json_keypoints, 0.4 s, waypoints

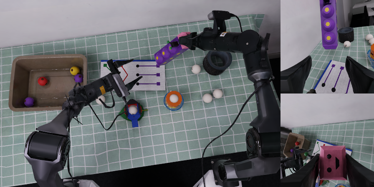R 454 -199 268, 45 57 -69, 20 -81 -55, 39. L 410 -11 160, 38 -91 -19, -91 -33 -25, 65. Camera 123 6 1002, 22 -3 -97, -14 -99 0
{"right": {"points": [400.0, -267.3, 350.3, 448.1, -174.7, 284.1, 459.9, -223.0, 251.7]}, "left": {"points": [364.7, 97.4, 182.1, 371.4, -25.3, 149.1, 448.5, 2.4, 170.5]}}

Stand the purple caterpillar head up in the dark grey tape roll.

{"right": {"points": [391.9, -313.9, 392.0, 456.8, -253.5, 307.5, 457.1, -298.8, 289.5]}, "left": {"points": [364.7, 97.7, 181.8, 371.1, -25.1, 148.7, 448.7, 2.7, 170.2]}}
